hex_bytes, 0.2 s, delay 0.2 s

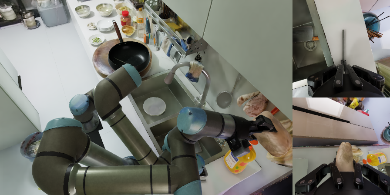R 393 596 318, 91 41 8, -41 91 -4, 54. L 204 1136 305, 0 100 0, 15 0 -99, 5. Camera 1334, 0 79 62, 100 0 0

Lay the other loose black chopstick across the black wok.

800800800800800800C4F80280175B800800800FFF
